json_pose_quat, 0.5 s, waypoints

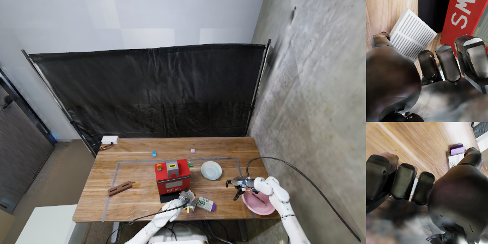R 384 -367 199, -26 30 -92, -96 -18 21, 85, tips -8 -110 247, -8 -211 247, 13 -140 144, 30 -147 140, 45 -146 122. L 381 -74 98, 16 11 -98, 87 -49 9, 65, tips -48 121 241, -49 200 242, -17 145 148, 0 151 137, 18 158 128. Camera -85 -9 1340, 71 -4 -71, -5 -100 1
{"right": {"position": [0.384, -0.367, 0.199], "rotation": [0.030, -0.744, 0.638, 0.199], "gripper": 0.085, "thumb": [-0.008, -0.110, 0.247], "index": [-0.008, -0.211, 0.247], "middle": [0.013, -0.140, 0.144], "ring": [0.030, -0.147, 0.140], "little": [0.045, -0.146, 0.122]}, "left": {"position": [0.381, -0.074, 0.098], "rotation": [0.008, -0.857, -0.506, -0.099], "gripper": 0.065, "thumb": [-0.048, 0.121, 0.241], "index": [-0.049, 0.200, 0.242], "middle": [-0.017, 0.145, 0.148], "ring": [0.000, 0.151, 0.137], "little": [0.018, 0.158, 0.128]}}

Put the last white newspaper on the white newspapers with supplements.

{"right": {"rotation": [0.031, -0.743, 0.638, 0.199], "gripper": 0.087}, "left": {"position": [0.390, -0.182, 0.093], "rotation": [0.041, -0.849, -0.520, -0.077], "gripper": 0.022}}
